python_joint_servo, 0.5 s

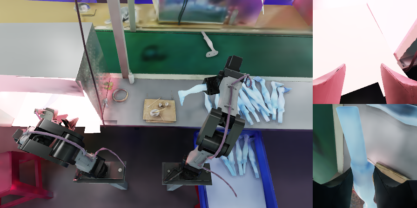R joints -22 94 78 -47 -11 59, 376 -286 148, 49 0 -87, -86 -19 -48, 31. L joints 71 88 41 -43 79 86, 221 356 94, 93 -32 -20, -31 -95 7, 56. Camera -128 -36 885, 48 -1 -88, 2 -100 2
right.servo_j([-0.390, 1.633, 1.362, -0.819, -0.188, 1.036])
right.gripper.move(0.031)
left.servo_j([1.238, 1.530, 0.715, -0.758, 1.371, 1.502])
left.gripper.move(0.056)

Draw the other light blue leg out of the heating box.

right.servo_j([-0.684, 1.930, 1.644, -0.783, -0.311, 0.930])
right.gripper.move(0.000)
left.servo_j([1.291, 2.118, 1.400, -0.988, 1.288, 1.709])
